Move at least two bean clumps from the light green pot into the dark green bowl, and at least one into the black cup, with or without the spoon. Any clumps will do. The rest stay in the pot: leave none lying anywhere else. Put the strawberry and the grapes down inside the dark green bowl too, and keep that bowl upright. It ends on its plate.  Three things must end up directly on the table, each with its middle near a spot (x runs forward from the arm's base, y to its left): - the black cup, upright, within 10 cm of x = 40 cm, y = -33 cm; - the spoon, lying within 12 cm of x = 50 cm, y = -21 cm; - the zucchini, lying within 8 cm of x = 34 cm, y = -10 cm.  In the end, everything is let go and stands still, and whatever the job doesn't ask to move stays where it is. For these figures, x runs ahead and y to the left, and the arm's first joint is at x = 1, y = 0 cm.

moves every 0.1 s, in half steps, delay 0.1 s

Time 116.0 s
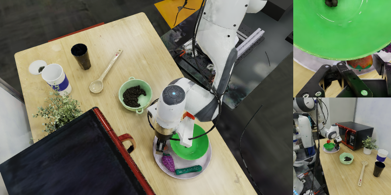C563 R513734311494598480477479405055e566598398

hold
R501496501
R501496504
R501496504
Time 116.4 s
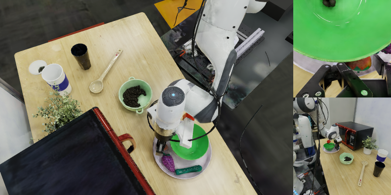C563 R513735310494598480477479405055e566598398

R501496504
R501496504
R501496504
R501496504
R501496504
R501496504503502500460
R501496504503502500460
R501498504503502500460
R503498506503500500460
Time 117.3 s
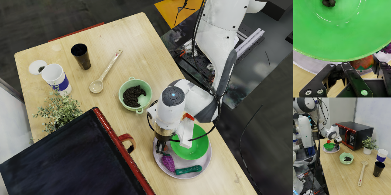C563 R513734310494598480477479405036e566598398

R503500506503500500464
R504500504503500500464
R503500503500500500464
hold
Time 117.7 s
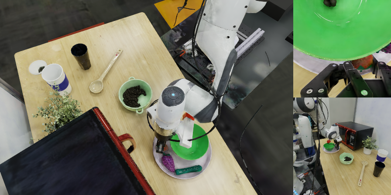C563 R513735311494598480477480405036e566598398

hold
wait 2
R500480506
R500460508
R496428513
